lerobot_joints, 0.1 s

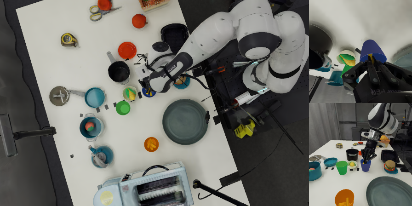R joints -45 32 29 -127 41 162 -110, 561 -115 69, 30 36 -88, -77 64 0, 9. Camera 586 53 1369, -3 -8 -100, -95 32 0
{"j1.pos": -45.2, "j2.pos": 32.2, "j3.pos": 28.9, "j4.pos": -126.9, "j5.pos": 41.0, "j6.pos": 161.6, "j7.pos": -109.9, "grip.pos": 10}

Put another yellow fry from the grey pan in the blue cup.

{"j1.pos": -45.0, "j2.pos": 31.9, "j3.pos": 28.7, "j4.pos": -127.2, "j5.pos": 40.9, "j6.pos": 161.6, "j7.pos": -109.6, "grip.pos": 0}
